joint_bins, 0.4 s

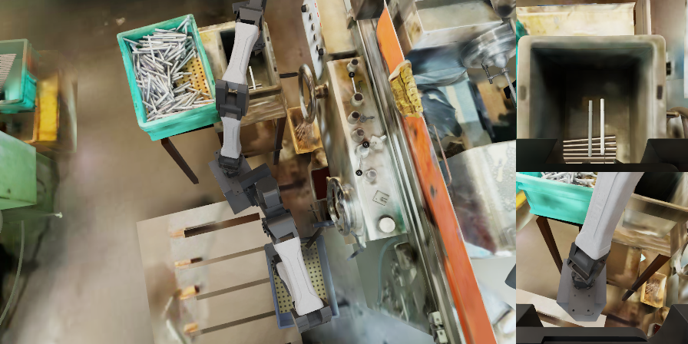R joints -99 56 62 -45 -4 -10, 38 60 214, 5 77 -64, 100 0 8, 44. L joints -132 112 119 -78 -9 -23, 257 512 191, 10 34 -93, 96 -30 0, 25. Camera -75 -144 1292, 12 22 -97, 88 -48 0

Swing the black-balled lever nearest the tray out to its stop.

95 146 126 156 122 117 151 128 128 128 128 128 128 87
